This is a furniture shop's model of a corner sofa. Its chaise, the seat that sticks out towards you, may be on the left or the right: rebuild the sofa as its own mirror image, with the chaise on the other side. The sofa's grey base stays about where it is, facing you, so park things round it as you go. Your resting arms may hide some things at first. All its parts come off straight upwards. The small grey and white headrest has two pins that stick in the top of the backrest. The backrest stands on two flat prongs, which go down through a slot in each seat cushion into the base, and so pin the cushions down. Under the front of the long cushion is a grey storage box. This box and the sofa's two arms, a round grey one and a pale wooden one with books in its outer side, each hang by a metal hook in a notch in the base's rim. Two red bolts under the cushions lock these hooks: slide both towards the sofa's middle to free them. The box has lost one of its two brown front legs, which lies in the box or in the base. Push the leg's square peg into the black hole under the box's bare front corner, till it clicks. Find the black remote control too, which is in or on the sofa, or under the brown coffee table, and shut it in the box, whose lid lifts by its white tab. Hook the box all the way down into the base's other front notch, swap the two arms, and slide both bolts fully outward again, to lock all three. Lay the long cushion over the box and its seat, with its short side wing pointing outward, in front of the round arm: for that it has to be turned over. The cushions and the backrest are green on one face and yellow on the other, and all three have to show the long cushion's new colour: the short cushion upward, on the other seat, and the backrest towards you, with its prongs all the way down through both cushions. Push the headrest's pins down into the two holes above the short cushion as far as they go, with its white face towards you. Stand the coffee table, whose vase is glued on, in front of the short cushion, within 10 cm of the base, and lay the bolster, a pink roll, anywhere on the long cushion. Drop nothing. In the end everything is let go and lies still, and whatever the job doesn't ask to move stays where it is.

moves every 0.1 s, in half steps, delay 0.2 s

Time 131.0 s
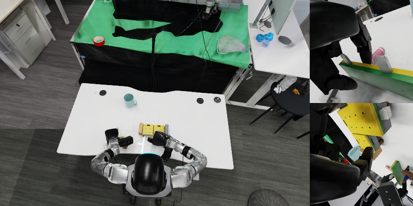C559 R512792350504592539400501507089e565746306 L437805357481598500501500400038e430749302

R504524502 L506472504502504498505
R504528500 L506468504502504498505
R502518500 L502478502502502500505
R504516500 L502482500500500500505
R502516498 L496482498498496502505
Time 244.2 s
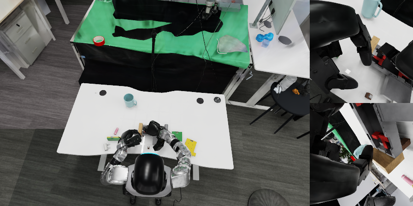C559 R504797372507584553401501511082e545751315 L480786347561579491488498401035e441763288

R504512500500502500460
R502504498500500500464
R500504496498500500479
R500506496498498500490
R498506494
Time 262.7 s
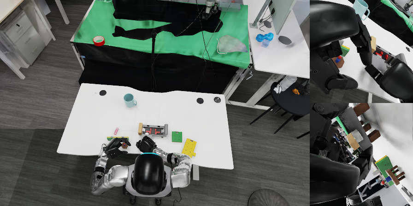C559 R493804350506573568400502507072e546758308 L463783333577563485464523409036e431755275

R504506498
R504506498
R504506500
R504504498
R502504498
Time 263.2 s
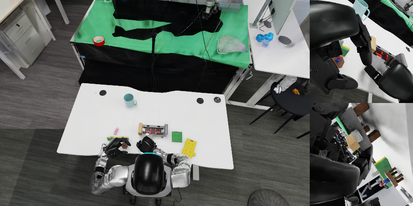C559 R493805350506573568400502508072e546759307 L463783333577563485464523409036e431755275

R502502498
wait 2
R502502500498500498527
R502502498498500500527
R500502498498500500524
R496498498500500500514
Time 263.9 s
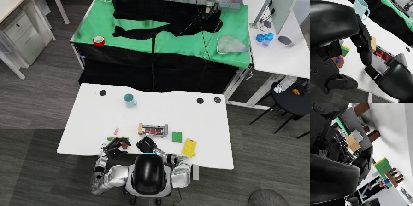C559 R493806350507574567400502508075e546759307 L463783333577563485464523409036e431755275

R496498498500498500510
R496498498500498500507
R498500500500498500506
R500500502500500500506
R500500502500500500505
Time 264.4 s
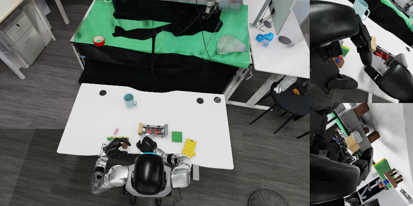C559 R493806349507574567400502508088e546758307 L463783333577563485464523409036e431755275

R498490502502498502505 L507500520499494512505
R494482502502498504505 L514500541499490524505
R490476501502496506505 L525496559502484536519
R490474499502496506505 L528496565502480542519
R506462502500500500500 L530494566500478544530
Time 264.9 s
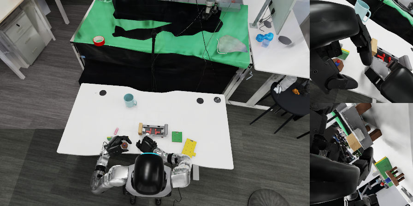C559 R493804350505574567400501507089e547758308 L465783337572569488466520408037e431755277

R518450503500504496500 L532494568500476544525
R538448504 L527498561500478540533
R554454503 L523504549498482536527
R566458506500500504500 L520506543498484532520
R536470502498498508500 L513506525497490522513
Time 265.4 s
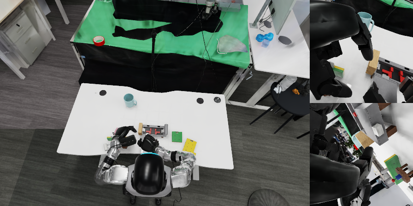C559 R498796350507573568400503507089e553753309 L472781352549587497475511404066e434758289

R536476504500498508500 L514508527499490522520
R555482509500498506500 L514510535499488524518
R577482512 L521508547502486528514
R550486507 L512510531501490522510
R550486507 L512514531501490524507
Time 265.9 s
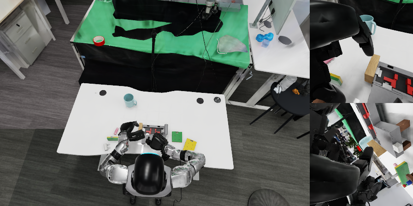C559 R509792351505573568400501507089e563747307 L476782358535594499480506402084e439759299

R552488507500500506500 L514514533501490524506
R561488509 L516512537503490524505
R546490507 L510514531501490522500
R541494508 L505510526503492518500
R537494508 L507506526503494516500
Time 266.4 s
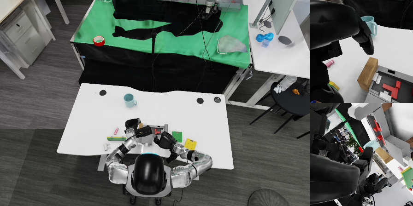C559 R523789352503574567400499505089e571741303 L480785366519598499487502401090e447758309

R533494508 L507506524505496514500
R529496508 L507504524505496512500
R526496507 L507504522505496512500
R526494507 L507500522507498512500
R526494507 L509500522507498512500
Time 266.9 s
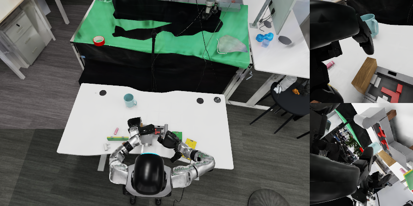C559 R528788353502574567400498505089e573738302 L481789369511599498492499400090e453757313

R525496509500504502500 L507500522507498512500
R521496509 L507496518506500508500
R516496507 L505492512506502506500
R514496505 L507488510506504504500
R512496505 L507488510506502504500
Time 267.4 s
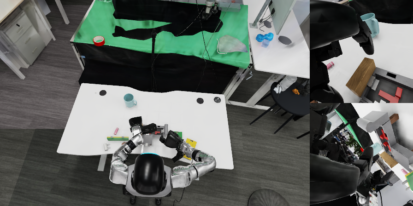C559 R531788353501574567400497505089e574737301 L482791371506600498495499400090e456757315

R510498505 L507488510506502504500
R510498505 L507488510506502504500
R508498504 L506490508504502502500
R506498502 L504494504
R504500502
